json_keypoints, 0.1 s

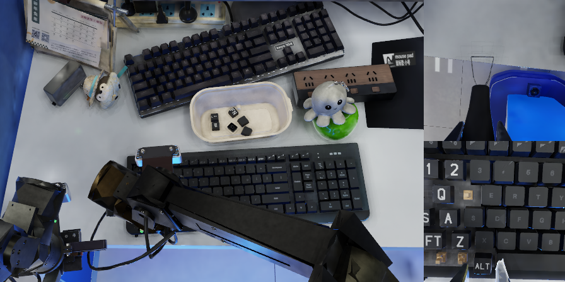R 271 104 50, 31 0 -95, 6 -100 2, 21. L 188 267 85, 19 3 -98, 8 -100 -1, 24. Camera 4 4 878, 43 3 -90, 0 -100 -3
{"right": {"points": [232.8, 103.5, 163.9, 269.3, 124.0, 49.6, 271.9, 83.5, 50.4]}, "left": {"points": [165.4, 263.8, 203.2, 189.6, 245.4, 85.1, 186.1, 289.0, 85.7]}}

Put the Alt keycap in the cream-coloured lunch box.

{"right": {"points": [232.1, 103.9, 162.3, 270.3, 124.3, 48.6, 272.6, 83.4, 49.4]}, "left": {"points": [165.2, 264.1, 203.5, 187.8, 256.0, 85.5, 186.4, 275.9, 85.5]}}
